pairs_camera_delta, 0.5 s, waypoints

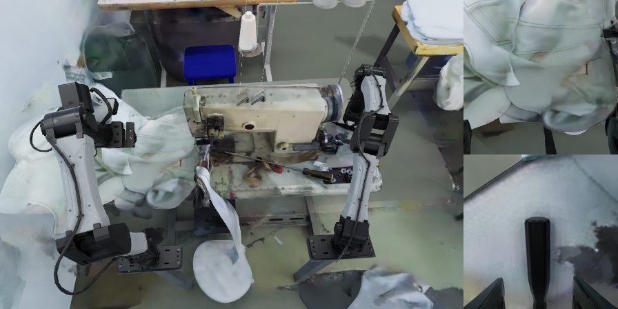R 479 -132 1132, 10 53 84, -45 78 -44, 49. L -328 -45 799, 1 5 100, 100 -5 -1, 98. Camera 963, -2 -51 -86

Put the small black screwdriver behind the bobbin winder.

R: position x=-1 y=-9 z=-19 rotation rx=-4.9 ry=-25.9 rz=-41.7 grip=+1
